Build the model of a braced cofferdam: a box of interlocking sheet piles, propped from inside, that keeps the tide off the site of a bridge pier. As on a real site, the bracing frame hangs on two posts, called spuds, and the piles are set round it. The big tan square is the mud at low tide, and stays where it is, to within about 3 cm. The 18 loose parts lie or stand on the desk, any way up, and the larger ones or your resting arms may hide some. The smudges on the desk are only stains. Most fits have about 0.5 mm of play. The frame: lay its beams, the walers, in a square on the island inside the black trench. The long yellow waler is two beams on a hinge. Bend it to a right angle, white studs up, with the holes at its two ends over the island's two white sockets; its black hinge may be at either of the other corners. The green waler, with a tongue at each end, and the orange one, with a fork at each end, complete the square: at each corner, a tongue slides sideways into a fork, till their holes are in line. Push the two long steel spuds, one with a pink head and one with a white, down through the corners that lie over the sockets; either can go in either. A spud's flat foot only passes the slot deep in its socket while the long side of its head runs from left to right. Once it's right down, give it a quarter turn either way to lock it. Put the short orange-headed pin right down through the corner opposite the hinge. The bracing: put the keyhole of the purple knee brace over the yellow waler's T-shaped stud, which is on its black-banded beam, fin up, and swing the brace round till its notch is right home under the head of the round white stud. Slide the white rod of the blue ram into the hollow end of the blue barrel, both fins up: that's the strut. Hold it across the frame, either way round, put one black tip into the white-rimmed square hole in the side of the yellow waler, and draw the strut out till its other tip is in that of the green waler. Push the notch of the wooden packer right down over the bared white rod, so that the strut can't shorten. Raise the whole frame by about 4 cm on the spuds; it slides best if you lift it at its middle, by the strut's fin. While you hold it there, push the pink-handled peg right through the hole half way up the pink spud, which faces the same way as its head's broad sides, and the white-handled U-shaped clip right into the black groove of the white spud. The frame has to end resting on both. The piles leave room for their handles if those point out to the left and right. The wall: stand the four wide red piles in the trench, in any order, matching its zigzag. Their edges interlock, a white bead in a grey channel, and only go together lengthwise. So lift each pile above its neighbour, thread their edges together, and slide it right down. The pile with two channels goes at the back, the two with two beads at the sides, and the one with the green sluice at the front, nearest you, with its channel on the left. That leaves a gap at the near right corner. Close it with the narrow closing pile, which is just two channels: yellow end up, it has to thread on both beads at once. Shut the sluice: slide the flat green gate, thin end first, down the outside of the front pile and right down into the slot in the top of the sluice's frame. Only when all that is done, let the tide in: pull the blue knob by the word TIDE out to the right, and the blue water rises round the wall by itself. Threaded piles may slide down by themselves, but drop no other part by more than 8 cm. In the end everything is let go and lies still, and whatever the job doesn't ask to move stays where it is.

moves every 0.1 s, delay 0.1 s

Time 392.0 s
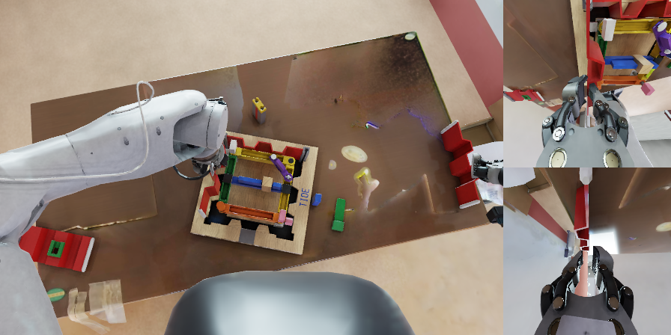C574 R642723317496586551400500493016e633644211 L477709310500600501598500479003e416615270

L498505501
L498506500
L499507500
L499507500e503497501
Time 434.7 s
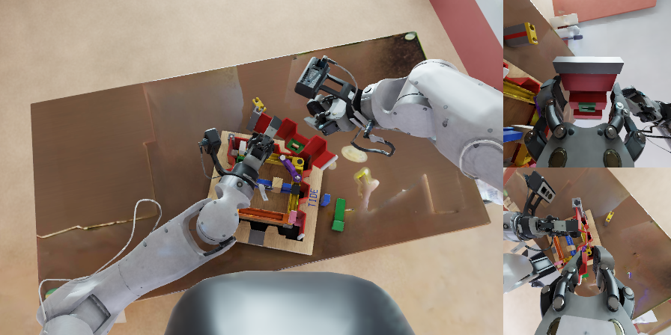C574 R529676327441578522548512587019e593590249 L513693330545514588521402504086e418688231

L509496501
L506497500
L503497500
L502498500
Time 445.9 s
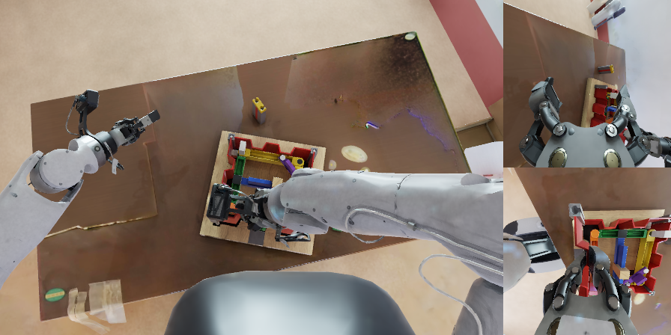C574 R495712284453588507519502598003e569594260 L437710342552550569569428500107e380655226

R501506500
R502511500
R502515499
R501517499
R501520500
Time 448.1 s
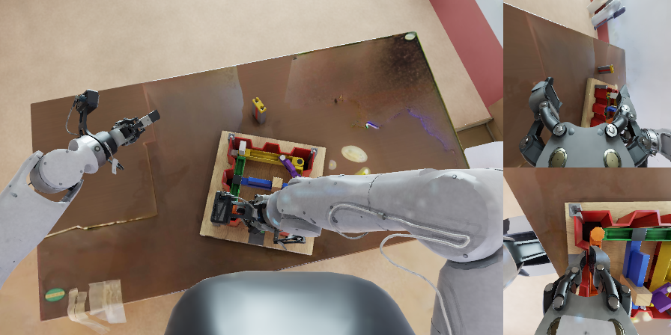C574 R495729284453588507518502598008e565606266 L437710342552550569569428500108e380655226

hold
hold
hold
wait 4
R506488499500500500521
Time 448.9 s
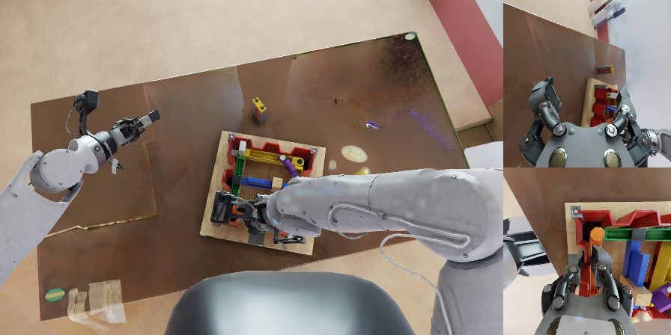C574 R495728284453588507518502598012e565606266 L437710342552550569569428500108e380655226

R511477498500500500521
R515465512502506502514
R515460525503512504500
R513471534503514504500
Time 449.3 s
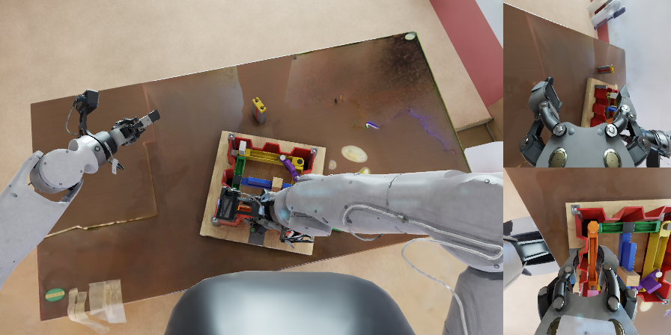C574 R498722285452587508520502598032e569600263 L437710342552550569569428500108e380655226

R510484536503513503500
R509492536503512503500
R510496537503511503500
R510499537502512504500
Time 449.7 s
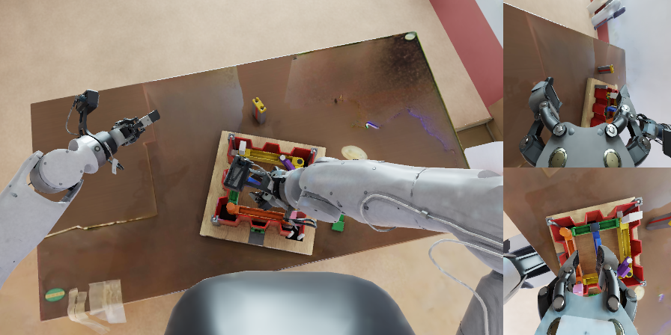C574 R502713298451584521537499593032e575597261 L437710342552550569569428500108e380655226

R510500537502512504500
R510500536503512504500
R510500537503512503500
R510500536502512503500
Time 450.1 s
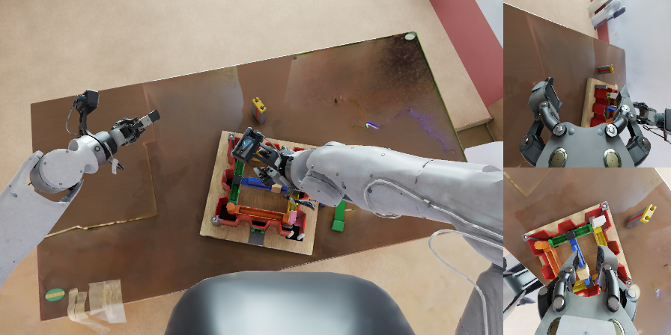C574 R506713315451580533554498584032e577602263 L437710342552550569569428500108e380655226

R509500536502512504500e508516505
R509500536502512504500e507518505
R509501535502512504500
R509503536502511503500
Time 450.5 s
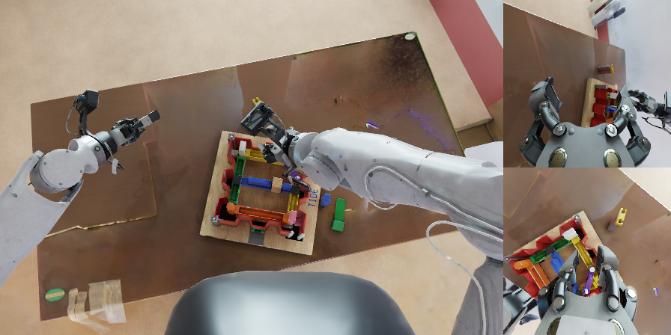C574 R509713330453577544567498574032e579607265 L437710342552550569569428500108e380655226

R509506536502511503500
R509507534502511503500
R504505519501507502500
R501510513501506502500
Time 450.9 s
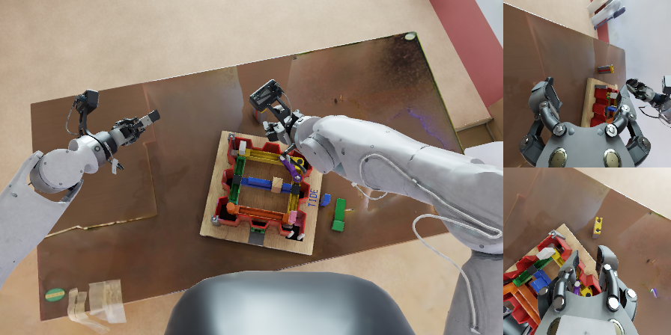C574 R512715343458574553577499564032e577614267 L437710342552550569569428500108e380655226

R499514513501506502500
R500517513501506502500
R500513511501505502500
R500511508501504502500
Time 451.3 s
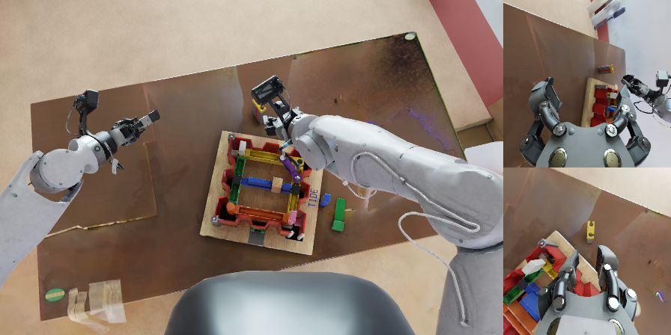C574 R513719349460572557582500557032e575620269 L437710342552550569569428500108e380655226

R499507505
R498506504
R497504504
R497505504
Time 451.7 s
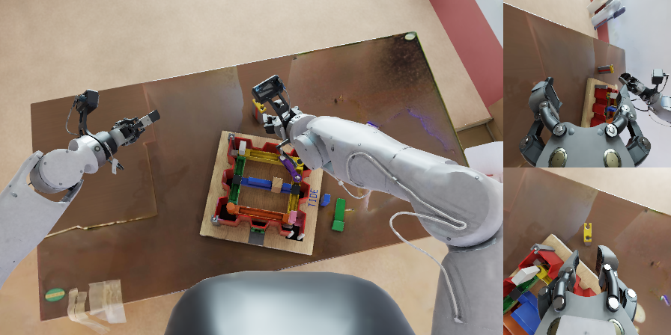C574 R512722351461571559584500555032e574624269 L437710342552550569569428500108e380655226

R496506504
R496506504
R497505502
R498503501
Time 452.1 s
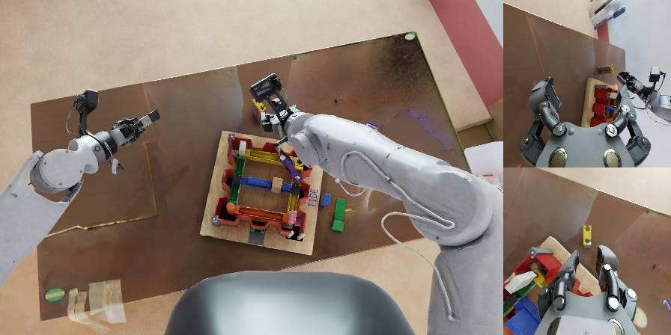C574 R511724353461571559584500555032e572626270 L437710342552550569569428500108e380655226

hold
hold
hold
hold
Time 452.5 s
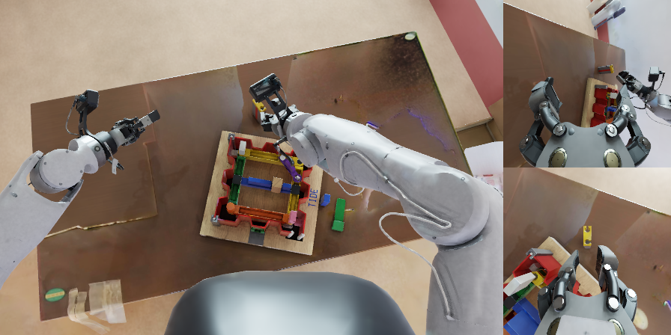C574 R511725353461571559584500555032e571627270 L437710342552550569569428500108e380655226

R496505504
R494510509499501500500
R495508506
R495507505
R495508507
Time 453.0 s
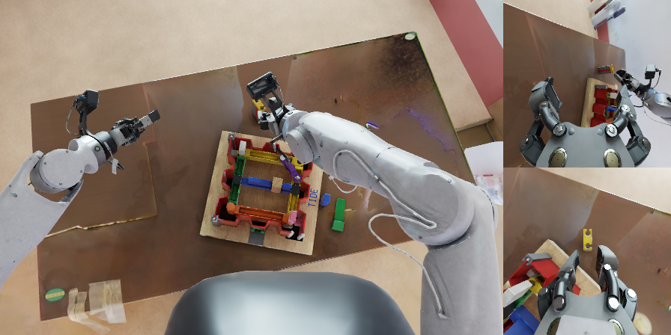C574 R509727356462571559584501554032e569630270 L437710342552550569569428500108e380655226

R495508507
R496507505
R498504503
R498504503
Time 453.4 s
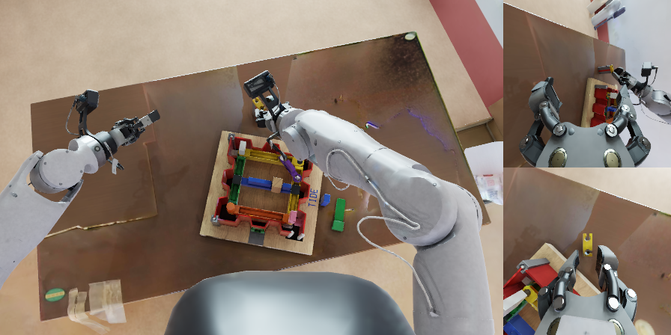C574 R508730358461571559584501554032e566634270 L437710342552550569569428500108e380655226

R497505504
R497506504
R498505503
R499503501
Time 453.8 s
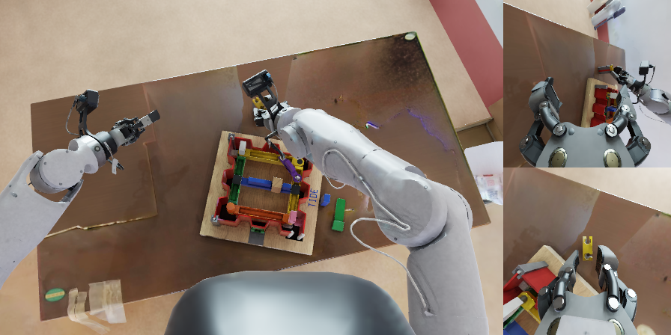C574 R507732360461571559584501554032e564637270 L437710342552550569569428500108e380655226

hold
hold
hold
R500500500500500500468
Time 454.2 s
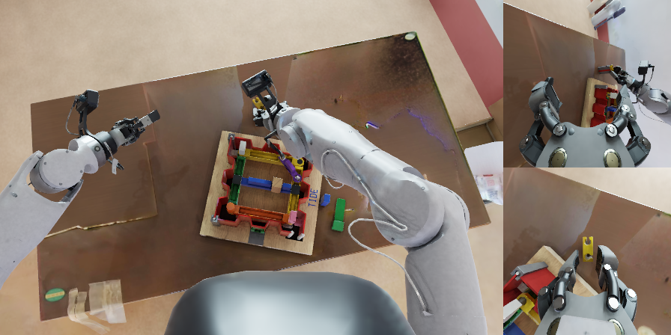C574 R506732360461571559584501554032e564638270 L437710342552550569569428500108e380655226

R500500500500500500468
R500500500500500500480
R500500500500500500482
R500500500500500500483
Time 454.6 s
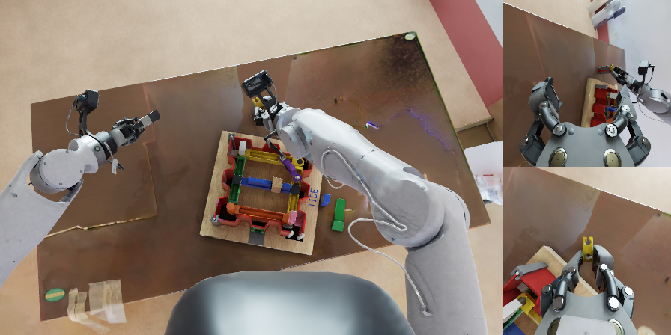C574 R506732360461571559584501554018e564637270 L437710342552550569569428500108e380655226

R500500500500500500483
R500486500
R500472500
R502452499501497500490
R504441495501493500490
R505437491501490500490
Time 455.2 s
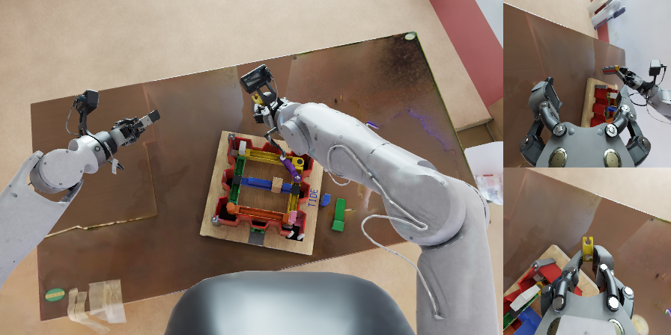C574 R506724358461572557583501556018e566630270 L437710342552550569569428500108e380655226

R507436489502489500490
R509441480502489500490
R511446473501489500490
R512465468500491500490
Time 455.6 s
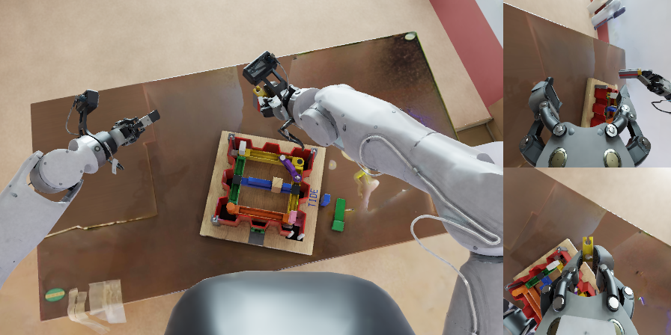C574 R508699350451572550572501570018e577610266 L437710342552550569569428500108e380655226

R512480468501493500490
R511490464500493500490e527486483
R507493477500495501490e520493489
R507494478500496501490
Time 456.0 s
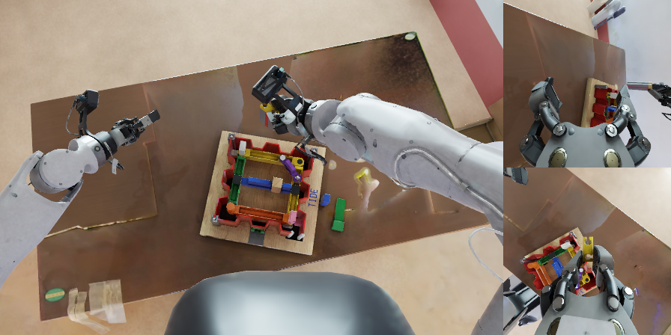C574 R512692337446572544563500577018e586600259 L437710342552550569569428500108e380655226

R508497471501494501490
R510498464500493501490
R508498477500496500490
R508496478500496500490
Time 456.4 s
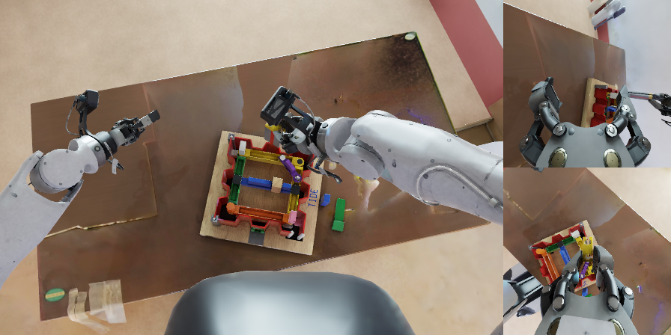C574 R515692326442572539557501582018e593597255 L437710342552550569569428500108e380655226

R508496471501494500490
R510498464500493501490
R507498476500495501490
R507497477500496501490
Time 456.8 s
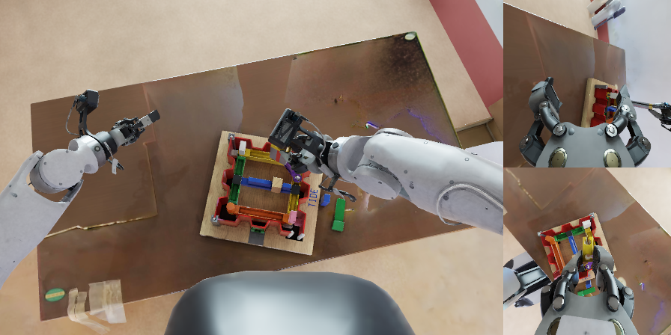C574 R518692314439572534549501587018e599595250 L437710342552550569569428500108e380655226

R508497471501494500490
R509498464500493500490
R506497477500496501490
R506497477500496501490e516501485
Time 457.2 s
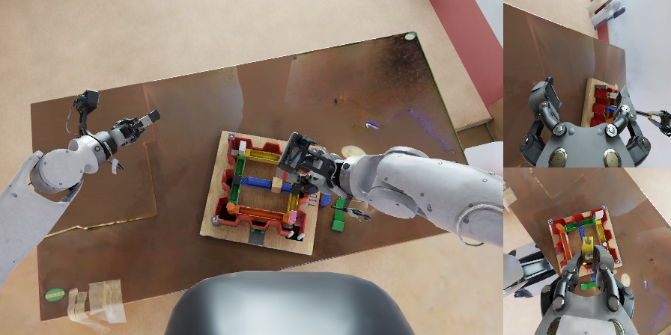C574 R521692303437572529542501591018e604593244 L437710342552550569569428500108e380655226

R508497470500494501490e519501481
R509498463500493501490
R506497477500496501490
R505500477500496501490
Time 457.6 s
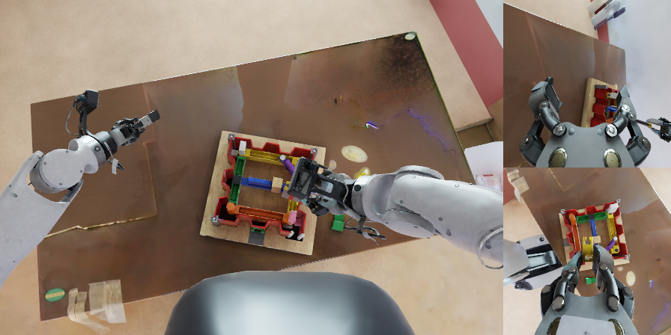C574 R525692291434572523534501594018e610593238 L437710342552550569569428500108e380655226

R507503471501494500490
R508506463500493501490
R505502477500496501490
R504508484500497501490
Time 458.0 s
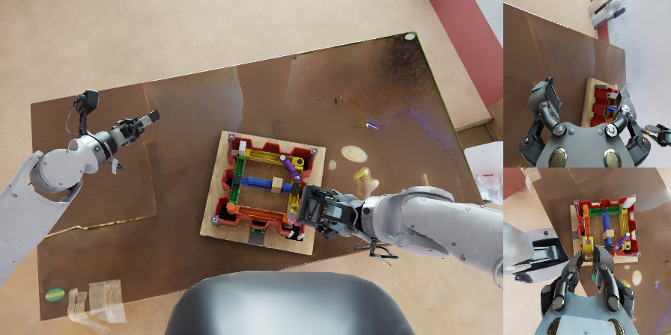C574 R528694280433572518526500597018e614594233 L437710342552550569569428500108e380655226

R503514487500495501490
R503518485499496501490
R503515488499497500490
R502511490
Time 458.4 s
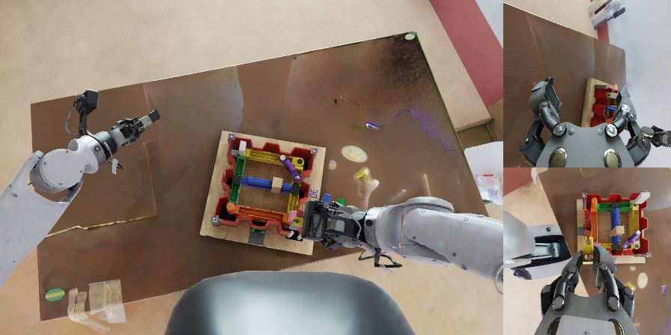C574 R529698275432571514521500598018e616596233 L437710342552550569569428500108e380655226

R500506493500499501490e505507500
R499506496
R499507499
R499507500
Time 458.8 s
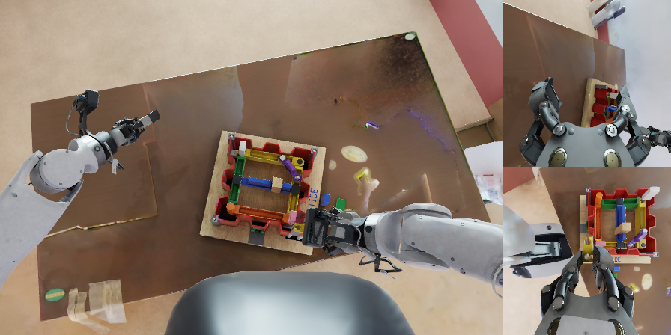C574 R530702273431572513519500598018e617598234 L437710342552550569569428500108e380655226

R500507501
R500507500
R500507500
R499504500
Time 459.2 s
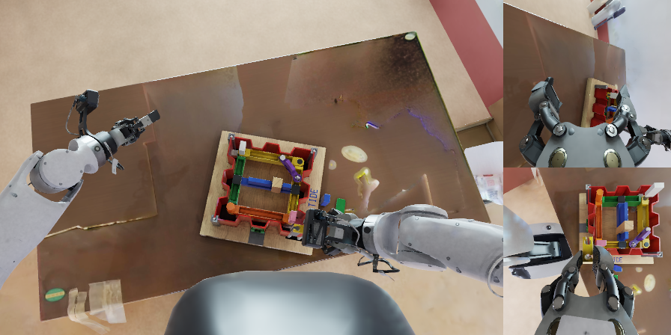C574 R530705272431571513519500598018e617600235 L437710342552550569569428500108e380655226

hold
hold
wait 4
R500501501500501502490
R500502502500502505490
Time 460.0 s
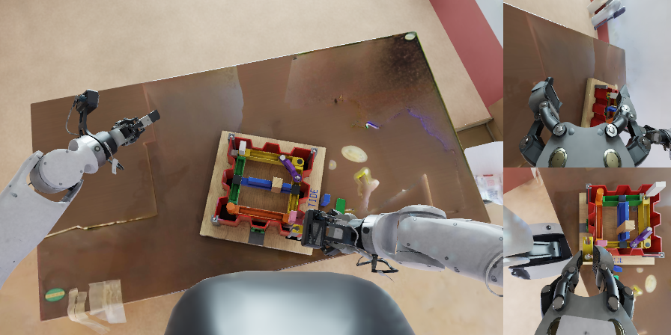C574 R529706273431571513519500598018e617601236 L437710342552550569569428500108e380655226

R501502501500502504490
R501502500
hold
hold
